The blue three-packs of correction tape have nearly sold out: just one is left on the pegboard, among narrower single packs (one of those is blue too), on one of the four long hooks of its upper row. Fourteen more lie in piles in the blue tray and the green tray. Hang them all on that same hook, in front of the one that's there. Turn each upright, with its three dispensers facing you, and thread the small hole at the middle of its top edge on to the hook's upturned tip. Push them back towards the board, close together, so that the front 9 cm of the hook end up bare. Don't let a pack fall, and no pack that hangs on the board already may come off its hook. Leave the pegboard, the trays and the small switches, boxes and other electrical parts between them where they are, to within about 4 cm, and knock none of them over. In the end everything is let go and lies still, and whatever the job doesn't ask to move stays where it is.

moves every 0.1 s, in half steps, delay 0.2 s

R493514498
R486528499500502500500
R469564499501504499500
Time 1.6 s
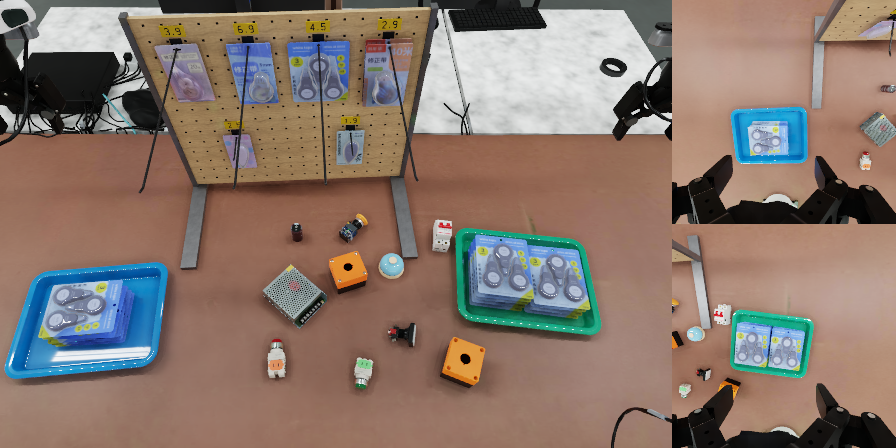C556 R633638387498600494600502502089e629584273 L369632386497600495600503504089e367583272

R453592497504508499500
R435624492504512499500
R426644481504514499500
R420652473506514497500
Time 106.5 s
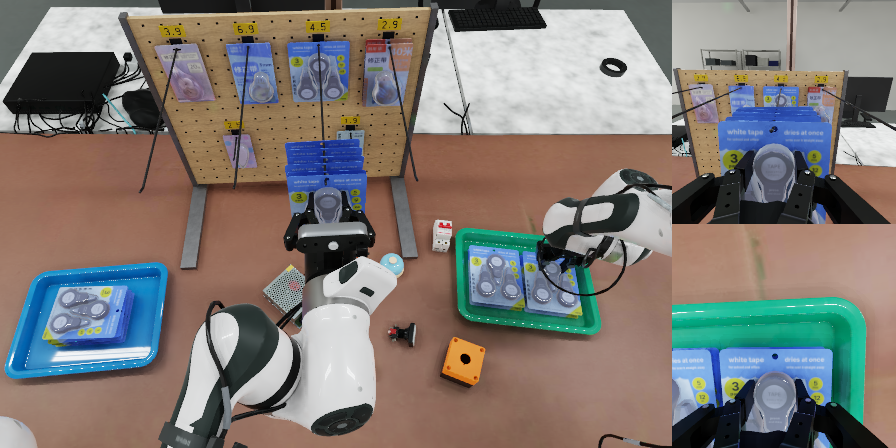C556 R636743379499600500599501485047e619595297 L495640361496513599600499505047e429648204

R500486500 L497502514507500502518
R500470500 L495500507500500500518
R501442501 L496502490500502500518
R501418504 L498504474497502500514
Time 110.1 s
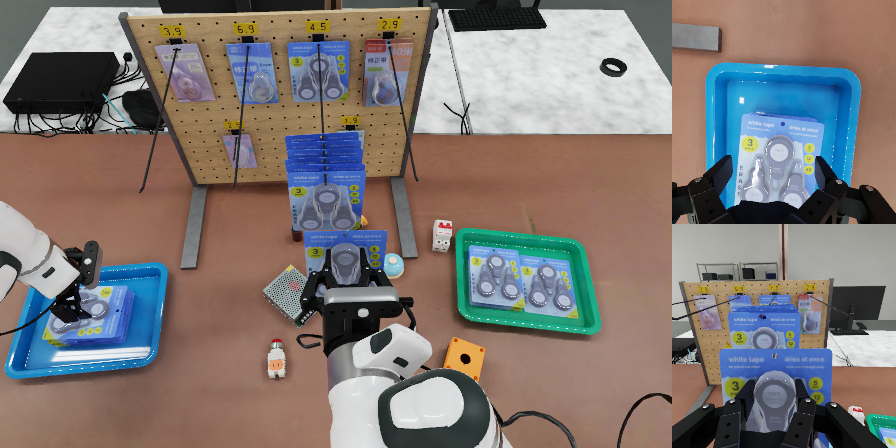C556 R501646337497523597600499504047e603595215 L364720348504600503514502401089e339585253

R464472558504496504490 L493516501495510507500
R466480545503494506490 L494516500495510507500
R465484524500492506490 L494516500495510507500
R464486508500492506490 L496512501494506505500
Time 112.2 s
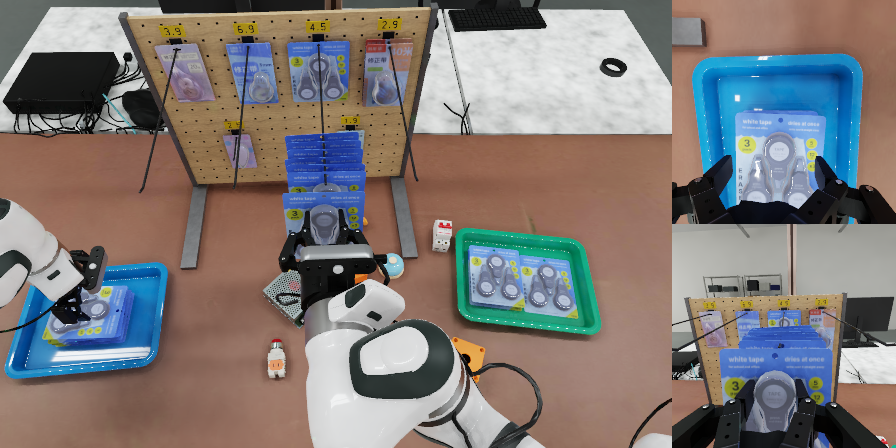C556 R494640352495517598600500505047e592597221 L363725348501600500506500400089e344584259

R496502522 L496554501500504508500
R495504521 L491538505500502511500
R498502513 L490522507501502513500
R502498509 L490514507501502510500
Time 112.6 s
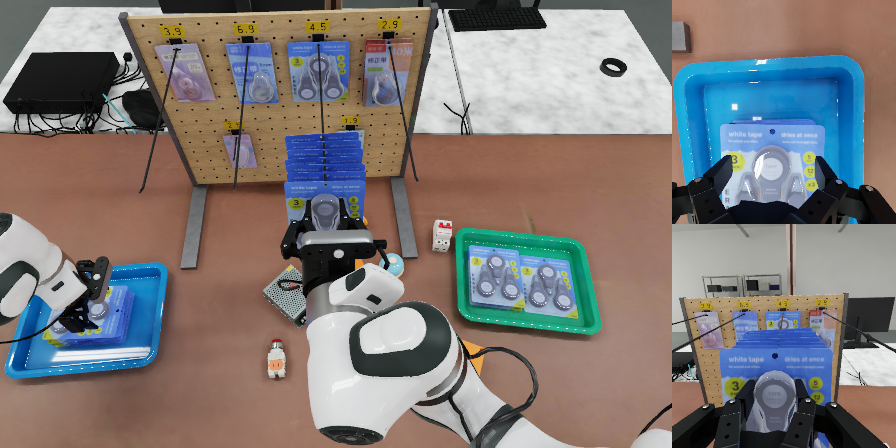C556 R495640357495518598600500505047e590597223 L364732346505600499504499400089e348584265

R503496503 L491510508501500507500
L491508508503500506500
L493508507503500506500
L494506505
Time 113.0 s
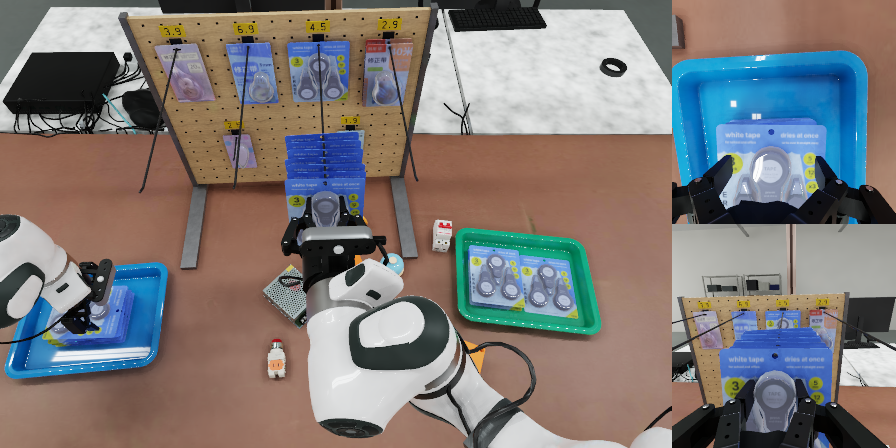C556 R495641358495518598600500505047e589597224 L364733347503600499503499400089e351583267

L496504501
hold
hold
hold
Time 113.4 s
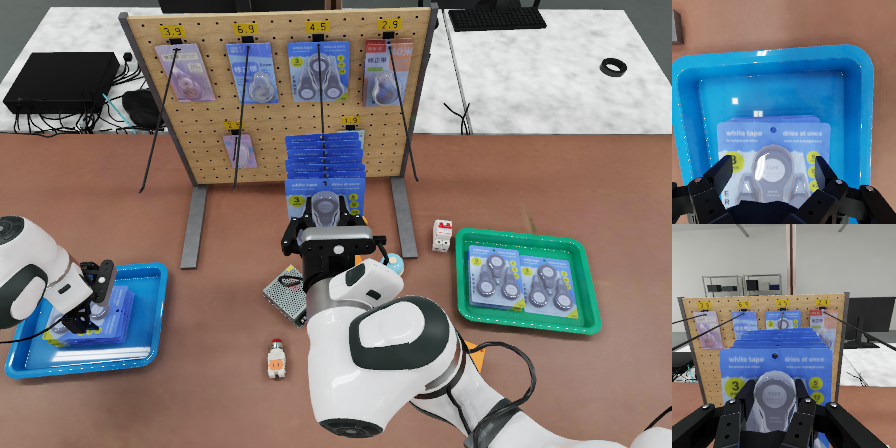C556 R495641358495517598600500505047e589597224 L363734347500600500503500400089e353583269

hold
R500500497
R499502496
R500502497
hold
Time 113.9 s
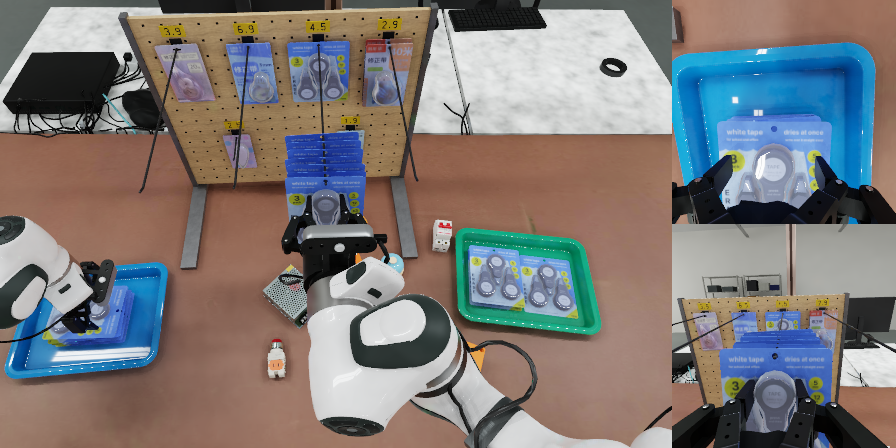C556 R495640358495517598600500505047e589597224 L363735347500600500503500400089e353583269

hold
hold
hold
R500506506 L503498500500502500460
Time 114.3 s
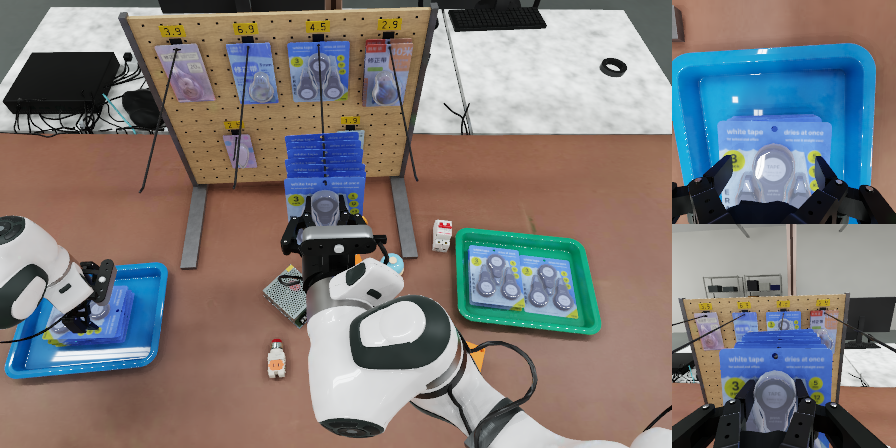C556 R494640358495517598600500505047e589597223 L363735347500600500504500400089e353583269

R497508511 L503498500500502500460
R496510525507500499490 L503498500500502500460
R496510537513500499490 L503498500499500499460
R494510546520500501490 L503498500499500499460
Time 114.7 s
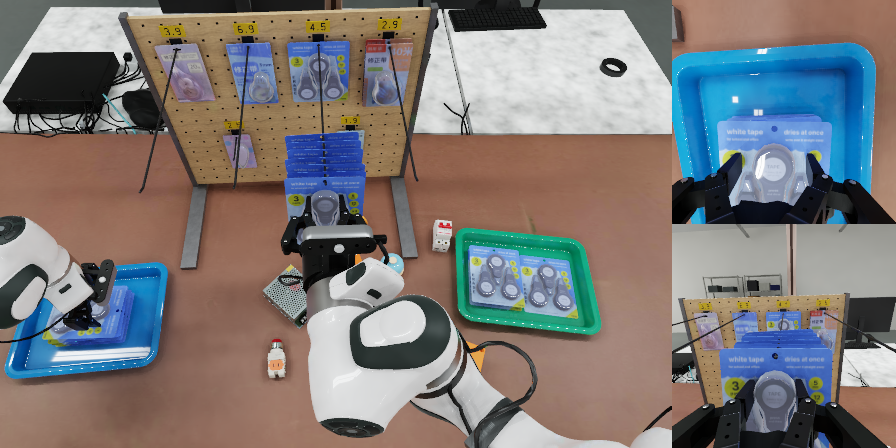C556 R495640358495517598600500505047e589598224 L363735347500600500503500400064e353583269

R492506551524502500490 L503498500499500499460
R494502541523502498490 L503500500499500499460
R495500527519502497490 L503500497499500499460
R495498515514502498518 L503484497
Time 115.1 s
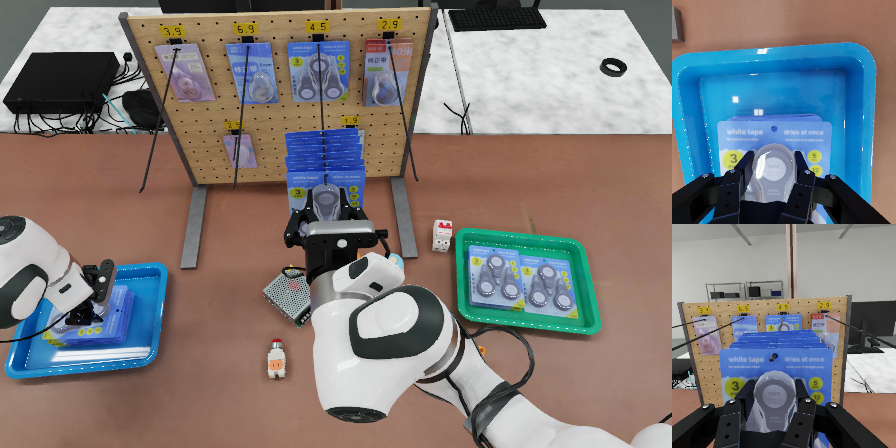C556 R495642363494513599600501506047e586599225 L363734347500600500503500400047e353583269

R493498510510502499518 L501468499
R495500494507502499518 L513436499502496496490
R497502479507502499513 L521410499506494492490
R508512455501502499500 L563392494518482481490
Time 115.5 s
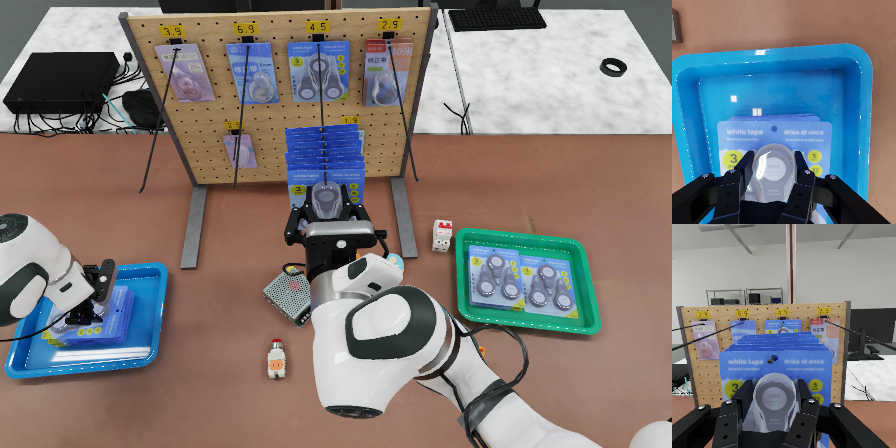C556 R495641365494509599600500506059e583602223 L363733347499600499503499400047e351583267

R523522433499504499500 L598386489528472471490
R572554445483506499506 L631388477535464465490
R613584464465510500506 L649396464538460462490
R648610486449512501510 L656402460541460462490
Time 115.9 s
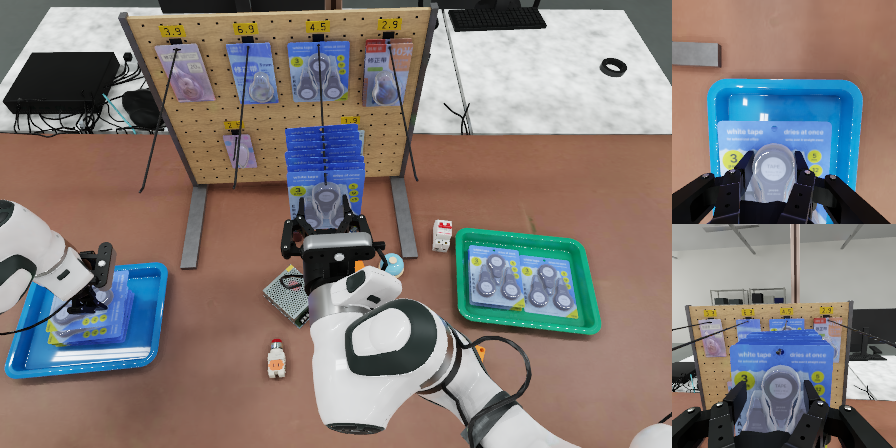C556 R494643359492509599600500508065e586601220 L372719349505600507513507401047e340585253

R657632497435510500505 L656408463541460462490
R656646498429506500509 L652412464540458463490
R650654495426504500505 L646414466538458465490
R643654496426504500510 L644416468538458465490
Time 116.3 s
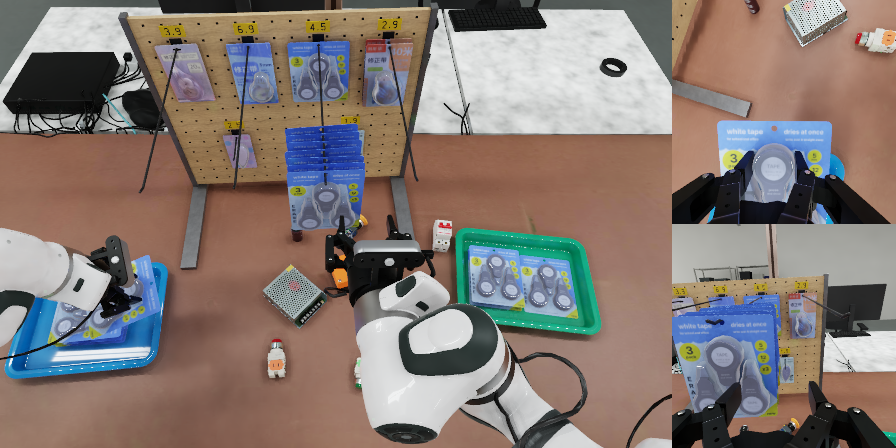C556 R511650357497522597600502503075e595597217 L394704347519595527534520408047e333589237

R639648497429504500505 L650414471537458463490
R631640504432504503508 L660410470538458462490
R630632511435504503500 L661412471540458463490
R625626521438502503500 L657414478540456466490
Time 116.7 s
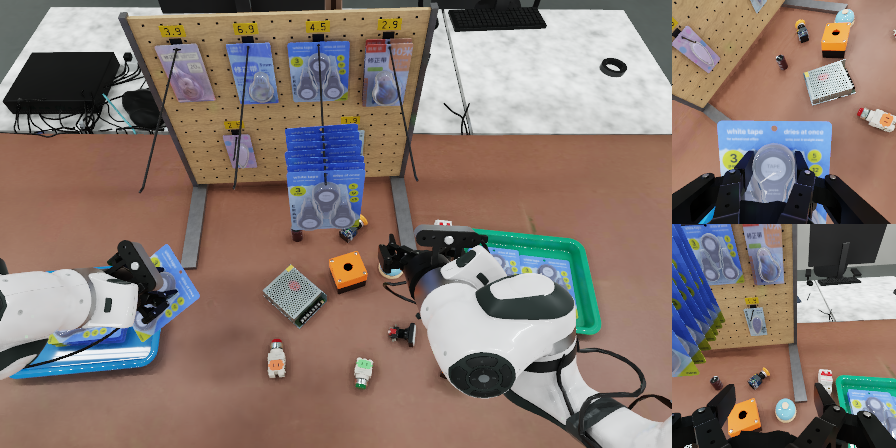C556 R539672359500557582600502499086e611587228 L419688343526581552560529425047e336591228

R622622529438502503500 L658414485540454466490e674510411
R617620542439502505500 L668410487540454463490e663524418
R613618549440502503500 L678402486543454461490e652534426
R609616557442502505500 L678398486543452461490e643542434
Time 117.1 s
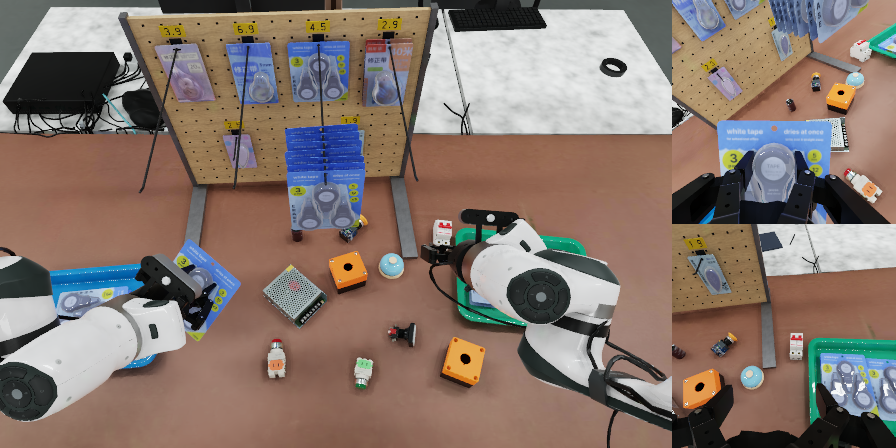C556 R558688362502577564600502495089e620583240 L437676340525567569577530443047e352590217

R608612567443502503500 L673396487544454462490e638546446
R606608574443502503500 L666400489543456464490
R601606578443502503500 L656408492538458465490
R589600576447502505500 L643418502531460466490
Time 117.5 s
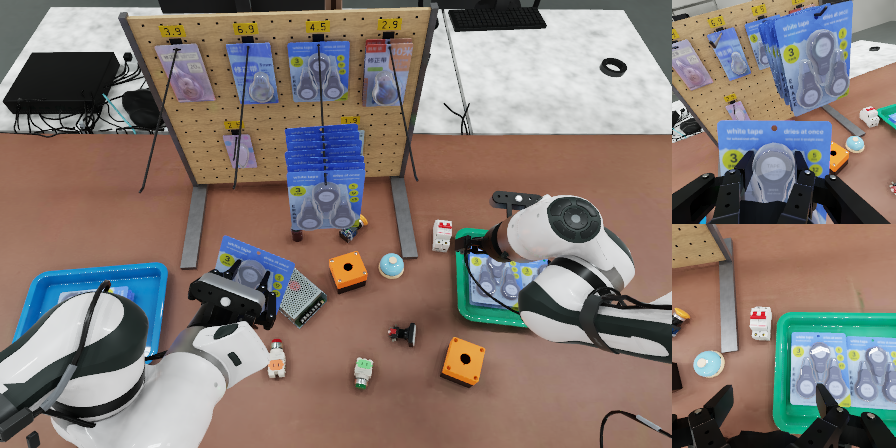C556 R582707371502594535600501492089e624582260 L467659336516542589594521473047e374596207

R579594574450502505500 L636424509527462467490
R553586560462500505500 L606442533519470474490
R531578545473500506500 L581456550514478479490
R504562528483500508500 L547474571506486486490
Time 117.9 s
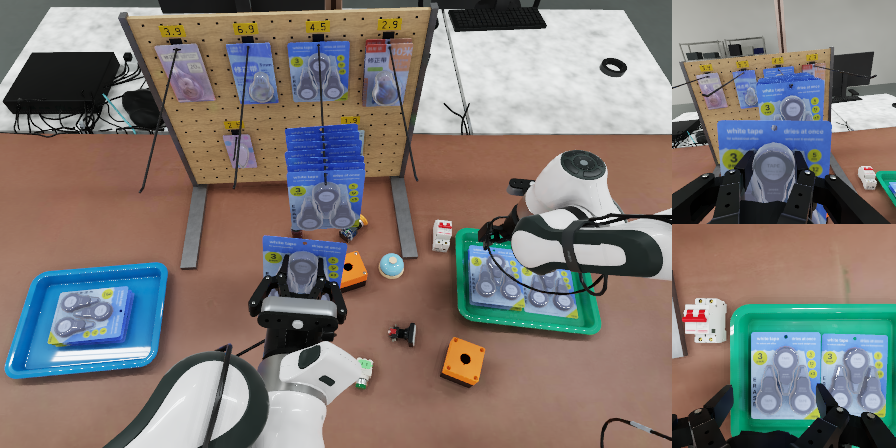C556 R598720379503599512599499489089e622586278 L486646333503523597599509494047e390602204

R488548514488500508500 L523486582502490490490
R480522505494498508500 L510494573499494493490
R480506502495498510500 L507500558
R480496502498498510500 L510504537
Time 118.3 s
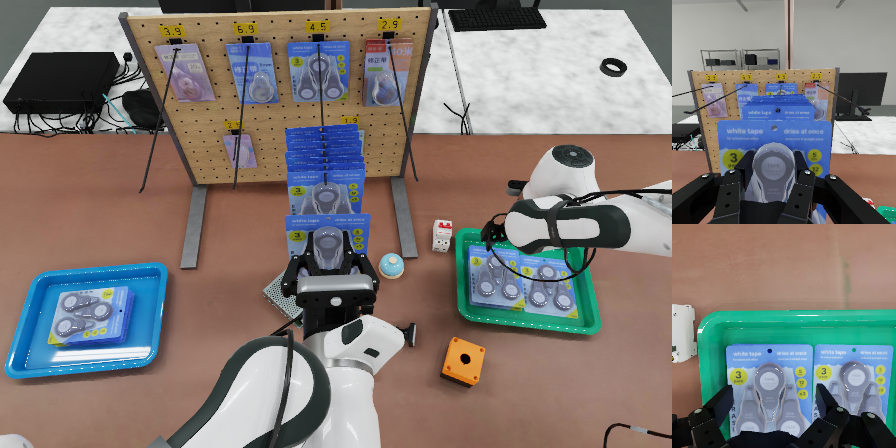C556 R605732384504600501599496489089e620592292 L495639342495516599600502505047e404606208

R480492502498500510500 L512508522
R480492502498500510500 L514508512
R480492502498500510500 L514508509
R482494501498500507500 L512508510
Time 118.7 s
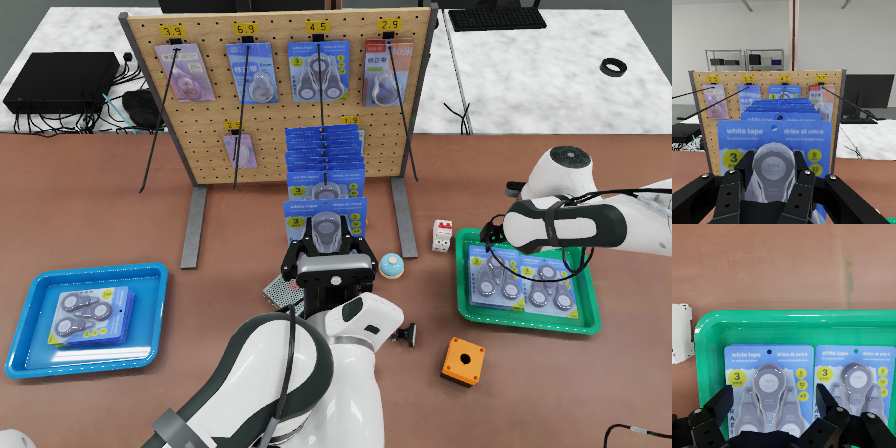C556 R605733384504600501599496489089e620593293 L495638346493516599600501507047e407606210

R489496500 L511508512
R494498497 L508506512
L505504509
L503502506
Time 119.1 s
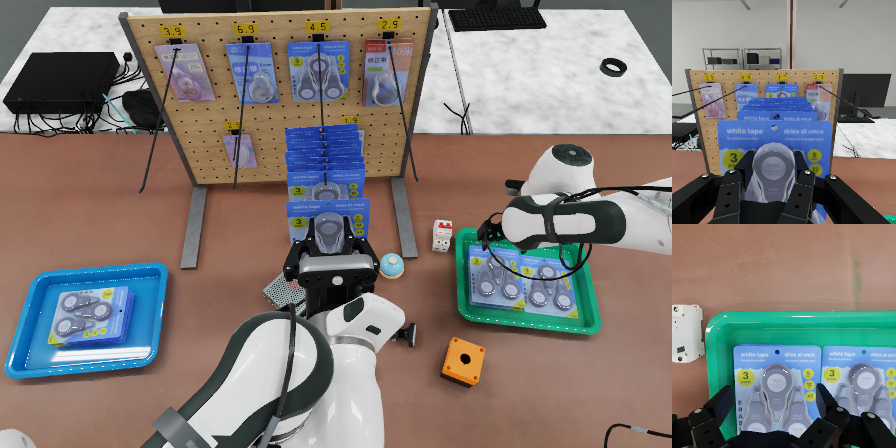C556 R603732385501600501599499489089e620593293 L496639346495516599600500505047e408606211

hold
hold
L500498497
hold
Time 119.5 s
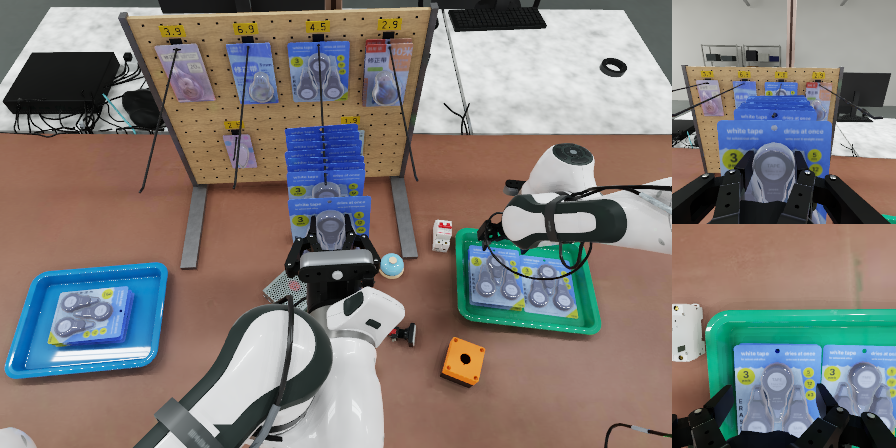C556 R603732385500600500599500489089e620593293 L496640348495517598600499505047e409607211

hold
hold
hold
hold
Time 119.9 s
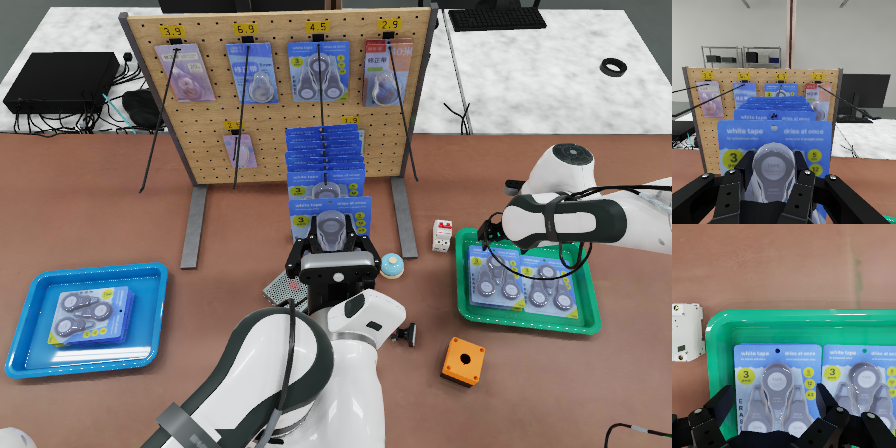C556 R602732385500600500599500489089e620593294 L496639348495517598600499505047e409607211

R500512497 L497500511
R500524494500504500500 L496498525
R500544494 L496498537
R499560493500506500500 L497498544
R500568497 L500498541
R500570500 L501498534
R499552501 L503500527
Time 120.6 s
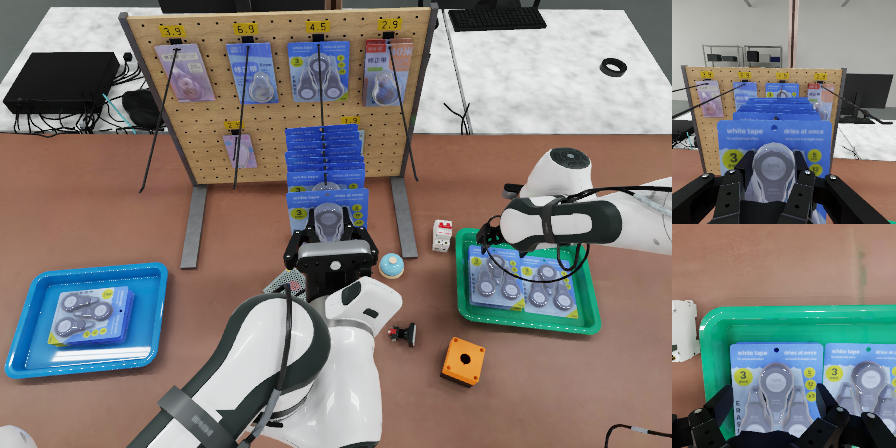C556 R603736384500600498599500488089e620594295 L495639352495517598600498506047e411607212

R500532503 L505502523
R498516504 L504500516
R498506507 L501498510
R498504507504504502500 L501496504
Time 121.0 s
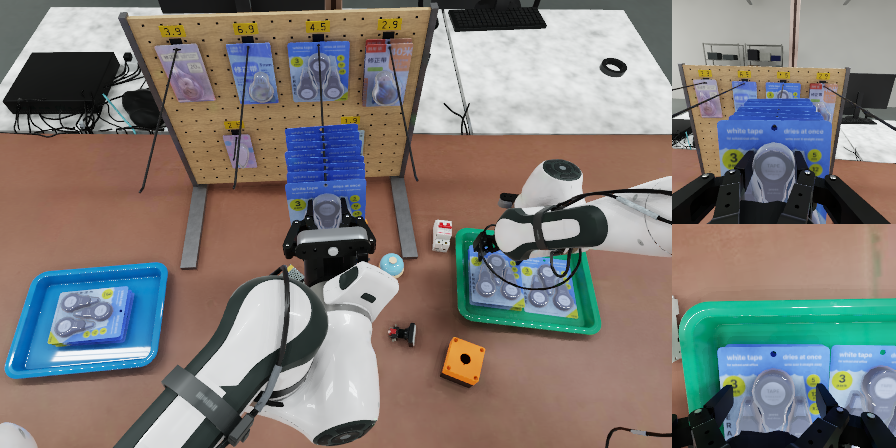C556 R603743383500600498599499488089e619597299 L495640356494518598600498506047e413607214

R498504507 L501496501501504504490
R500504503 L501496501501504504490
R500506500 L501496501
R500506497 L500494503
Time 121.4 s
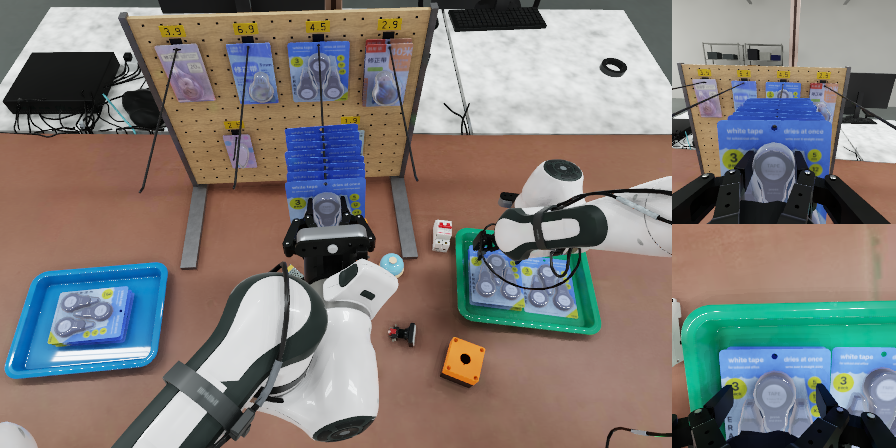C556 R602743384500600499599500487089e619597300 L495640357494518598600498506047e413608215

R500506497 L500494503
R500504497 L500496503
L499496501
hold
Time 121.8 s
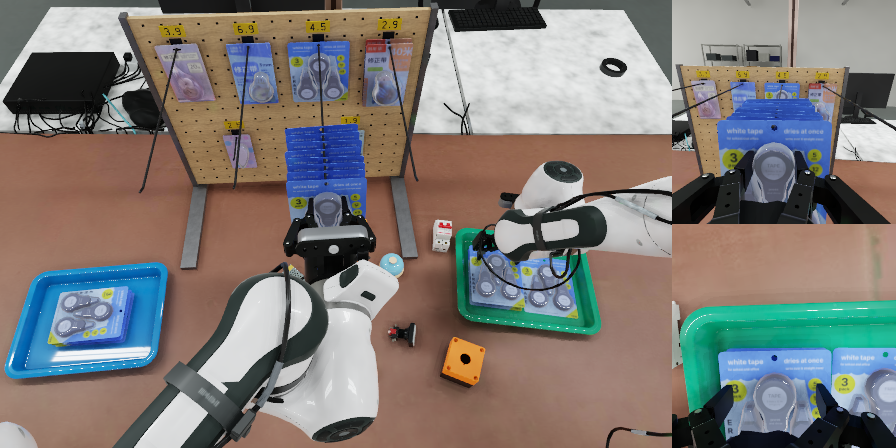C556 R602744384500600500599500486089e619597300 L495640357495518598600499505047e413608215

hold
hold
hold
hold
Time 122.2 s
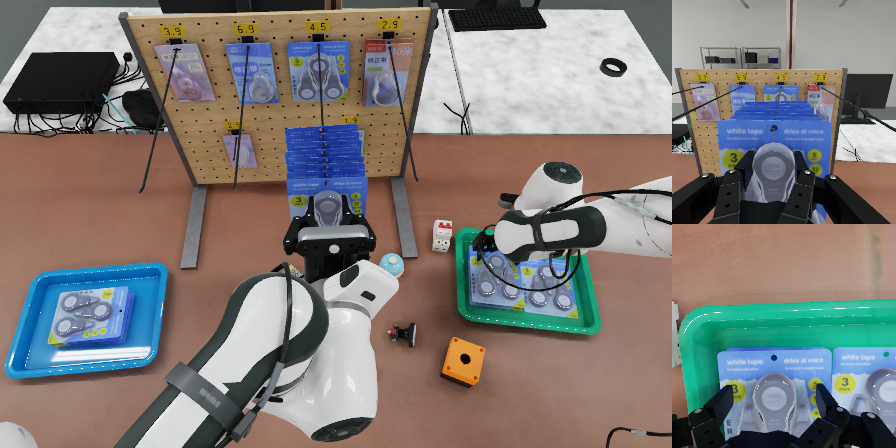C556 R602744384500600500599500486089e619597300 L495639357495516599600500505047e413607215

R501498499500500500460 L498506507
R501498499500500500460 L501510513
R501498499500500500460 L499510525506500500490
R500498500500500500460 L500510538513498499490
R499498499500500500460 L499508547520498498490
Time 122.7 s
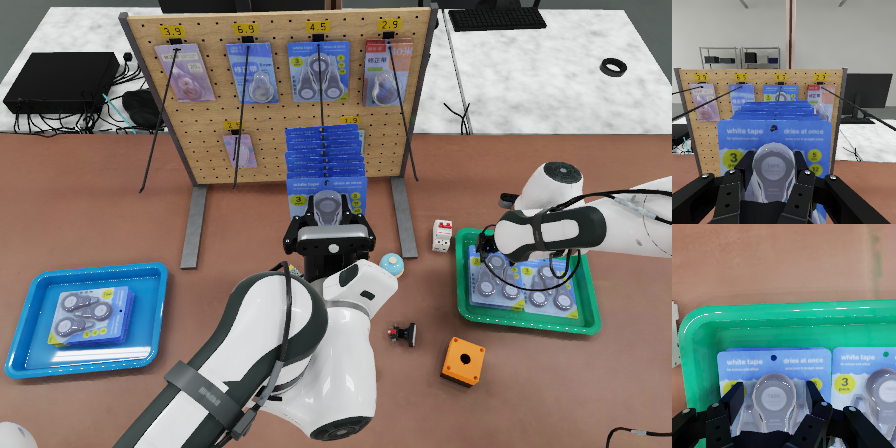C556 R603744384500600500599500486062e619597300 L495639358496516599600500504047e414608215

R499498499500500500460 L501504551526498498490
R499498499500500500460 L503502536524496497490
R499498499500500500460 L503500521520496498490
R499484499 L507498507516496496518
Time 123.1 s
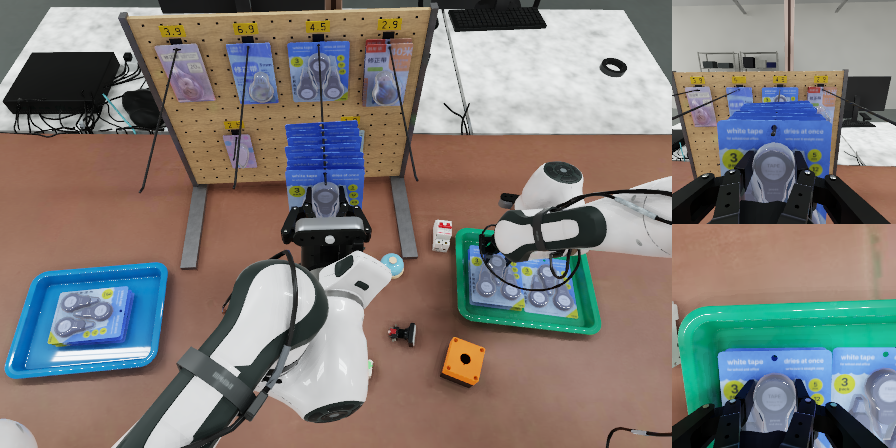C556 R603744384500600500599500486047e619597300 L494640363497514599600501503047e416609217

R499468499 L510496502513498496518
R499440499 L510498488509498495518
R500412497 L510500472507498496514
R502394493 L509510445502500496500
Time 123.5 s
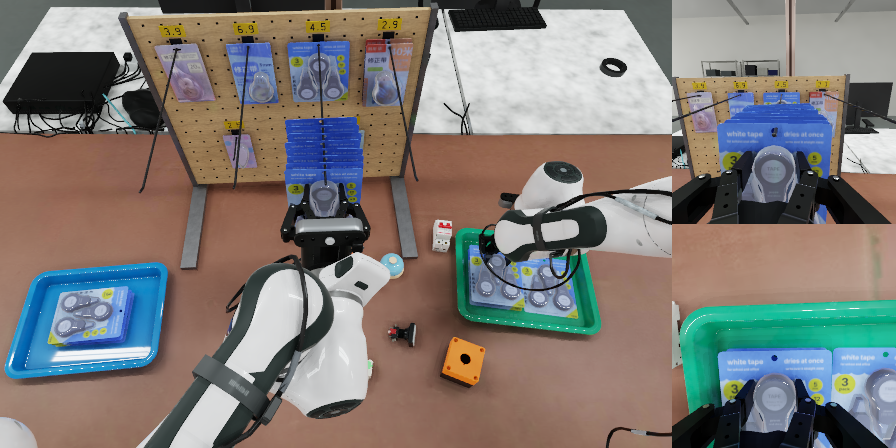C556 R602743384499600500599501486047e619597299 L493641365496508600600502504058e419613215

R502384490 L505518420497500497500
R485390478506498497490 L487548415477502499500
R469398469513498496490 L467576419456502502500
R437404444526496495490 L453604432435504506506
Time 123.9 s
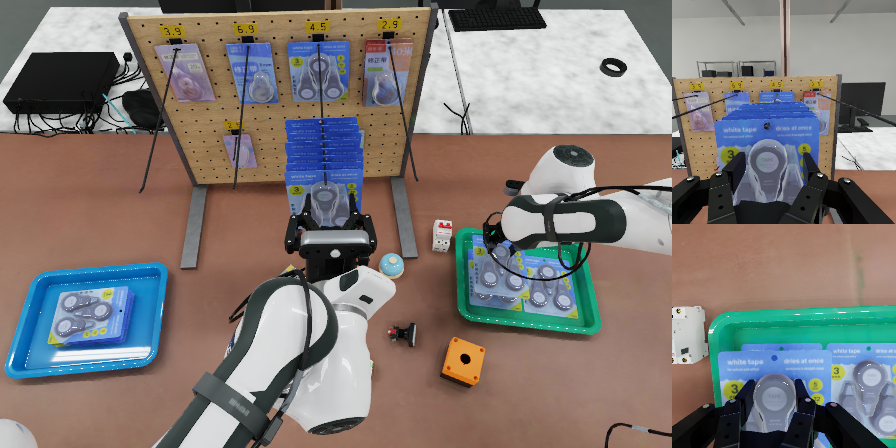C556 R601730385498600501599502486047e620592292 L496641359499508600600502501065e417612213

R411402424534494493490 L446622441419506507506
R393398411544492492490 L449636444409510508509
R385392402548492494490 L451646441405512509500
R390388401550492495490 L459652435405512512506
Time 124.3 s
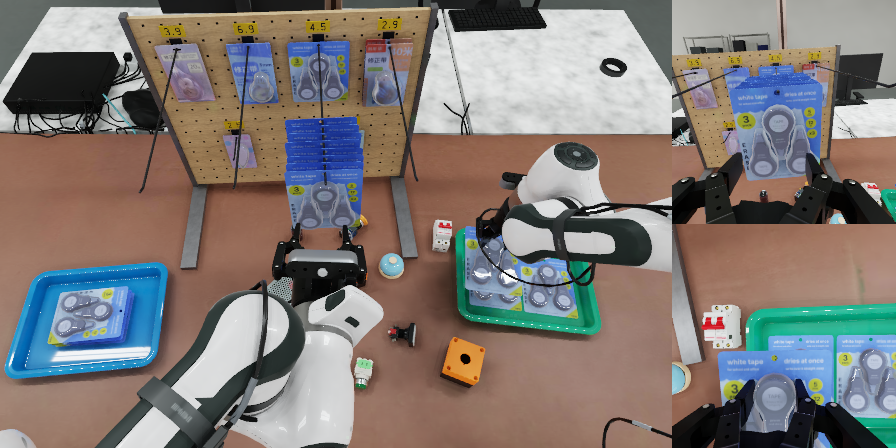C556 R593719382498599510599503486047e621587281 L493648350501524597600505498071e407605212

R394388405550492495490 L463654428406512513500
R396386414550494495490 L468648421409514513506
R397386421551494494490 L471640418410514512500
R397384432554494494490 L469632419416516512507
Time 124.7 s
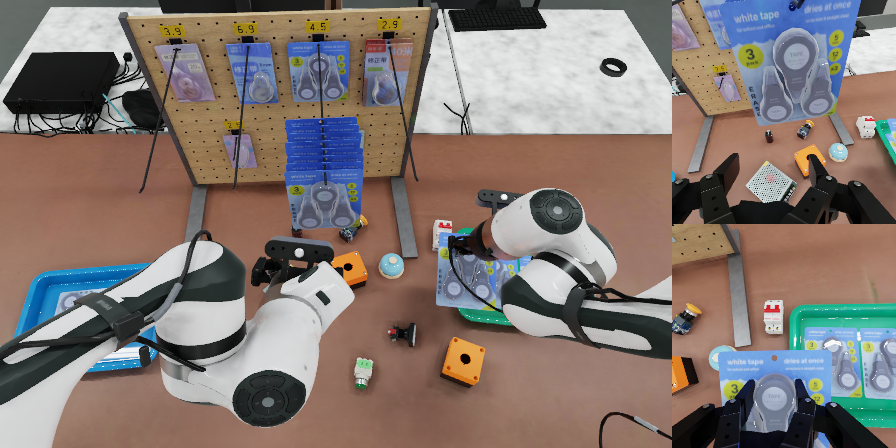C556 R572705368500594534599504490047e622582260 L485664345504561579599507489077e390588229

R399382441554494494490 L468622421422516512500
R399380449555494495490 L458612427429518514506
R397378456557496494490 L449602433436522513500
R393372463558498493490 L435590441444526513505
